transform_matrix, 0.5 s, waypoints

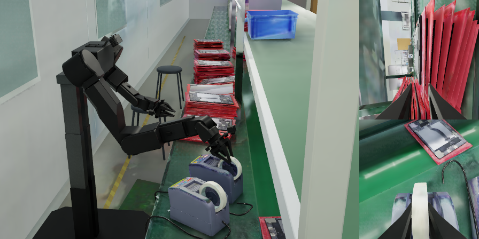R 605 -315 164, 63 -31 -71, -46 -89 -2, 21. L 309 350 114, 92 -34 -19, -19 4 -98, 23. Camera 544 -1771 857, -9 94 -34, 100 9 0
right matrix: 0.628 -0.459 0.629 0.605 -0.339 -0.888 -0.310 -0.315 0.701 -0.019 -0.713 0.164; gripper: 0.021
left matrix: -0.343 -0.191 0.920 0.309 -0.939 0.037 -0.343 0.350 0.031 -0.981 -0.192 0.114; gripper: 0.023

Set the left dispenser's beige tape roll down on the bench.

right matrix: 0.629 -0.458 0.628 0.606 -0.326 -0.889 -0.322 -0.320 0.706 -0.002 -0.708 0.168; gripper: 0.015
left matrix: -0.343 -0.190 0.920 0.309 -0.939 0.038 -0.342 0.350 0.031 -0.981 -0.192 0.114; gripper: 0.024
